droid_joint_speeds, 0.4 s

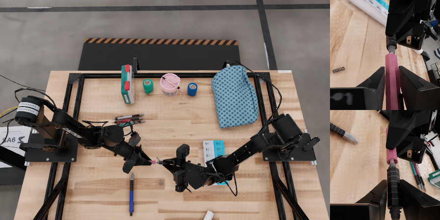R joints 25 116 53 33 43 -24, -85 13 89, 36 86 -38, 75 -2 67, 13. L joints -5 97 21 53 16 -39, -80 81 89, -35 -85 -39, -76 1 65, 13. Camera -305 5 1044, 43 1 -90, 0 -100 -1

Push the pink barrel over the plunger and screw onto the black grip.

[0.00, 0.00, 0.00, 0.00, 0.00, 0.00, 1.00, -0.01, 0.01, 0.05, -0.04, -0.01, 0.00, 1.00]
